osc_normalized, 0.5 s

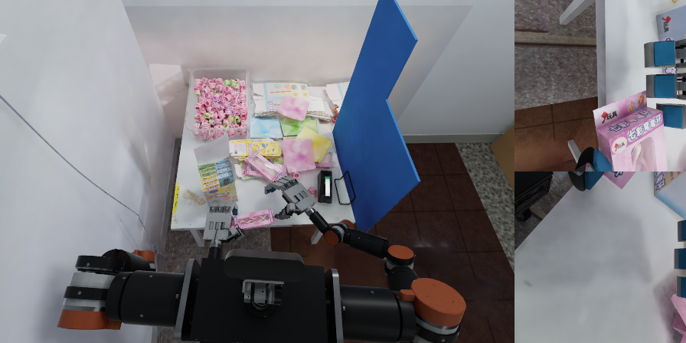R 457 -61 70, -11 33 -94, -99 -12 8, 98, tips -100 -48 145, -137 -165 143, -106 -179 141, -81 -200 138. L 358 117 68, 11 -22 -97, 86 50 -1, 55, tips -100 57 140, -114 138 143, -77 138 136, -47 148 130. Camera -85 13 1311, 50 2 -86, 6 -100 2

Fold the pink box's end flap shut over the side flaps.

[-0.007, 0.022, 0.005, 0.000, 0.000, 0.000, -0.41, 0.000, 0.000, 0.000, 0.000, 0.000, 0.000, 0.000, 0.000, 0.000, 0.000, 0.000, 0.000, 0.000, 0.000, 0.000, 0.000, 0.000, 0.000, 0.25, 0.000, 0.000, 0.000, 0.000, 0.000, 0.000, 0.000, 0.000, 0.000, 0.000, 0.000, 0.000]
